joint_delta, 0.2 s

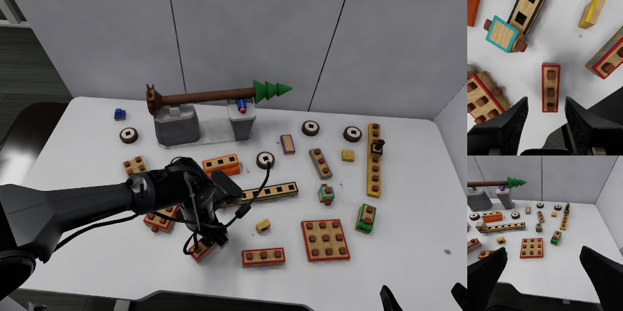R joints -5 0 -25 14 57 -14, 118 -274 240, 90 13 -42, 13 -99 -2, 100. L joints -44 102 -63 1 54 -5, 235 79 80, 1 -1 -100, -64 -77 0, 52. Camera 13 -10 697, 57 6 -82, 11 -99 0

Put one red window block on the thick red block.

L494519506501484497499
